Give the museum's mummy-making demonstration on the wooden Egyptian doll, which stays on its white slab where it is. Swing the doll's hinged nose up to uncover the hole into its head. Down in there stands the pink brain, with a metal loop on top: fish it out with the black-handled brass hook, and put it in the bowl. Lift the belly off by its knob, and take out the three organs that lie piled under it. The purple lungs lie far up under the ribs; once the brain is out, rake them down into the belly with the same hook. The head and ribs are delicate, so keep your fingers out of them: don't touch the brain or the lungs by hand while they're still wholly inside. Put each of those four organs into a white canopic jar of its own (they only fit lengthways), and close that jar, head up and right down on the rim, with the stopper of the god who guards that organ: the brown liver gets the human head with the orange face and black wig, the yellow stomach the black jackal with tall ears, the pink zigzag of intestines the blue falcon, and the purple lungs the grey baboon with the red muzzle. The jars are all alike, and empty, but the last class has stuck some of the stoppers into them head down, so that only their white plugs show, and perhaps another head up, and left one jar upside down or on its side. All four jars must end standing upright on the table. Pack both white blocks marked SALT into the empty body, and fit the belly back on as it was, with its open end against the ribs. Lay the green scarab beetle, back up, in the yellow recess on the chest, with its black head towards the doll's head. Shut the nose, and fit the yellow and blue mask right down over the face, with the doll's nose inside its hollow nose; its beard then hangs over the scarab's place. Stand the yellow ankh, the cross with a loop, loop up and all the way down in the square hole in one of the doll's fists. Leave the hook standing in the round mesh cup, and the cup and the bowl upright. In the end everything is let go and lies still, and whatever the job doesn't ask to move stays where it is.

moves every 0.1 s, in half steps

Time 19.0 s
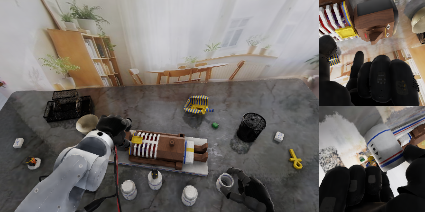C549 R555663308417532546451500413051e610580251 L468642339542590508481500598043e411615229

R503502499500502500518
hold
hold
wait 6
L493514500
L489526502499500502500
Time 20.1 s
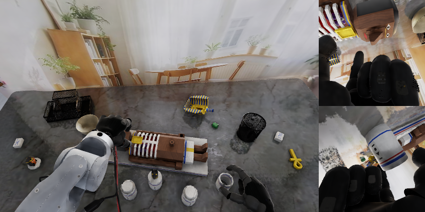C549 R555664308418532547450500413061e610580250 L467643340542590508481500598043e411615229

L488524500
L491518499
L490518501
L490520501
L490518501
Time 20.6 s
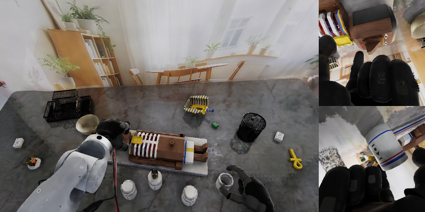C549 R555664308418532547450500413061e610580250 L465647340541591508481500598043e411615228

L494512498
L491506499
L490502501
L486502503
L487502501
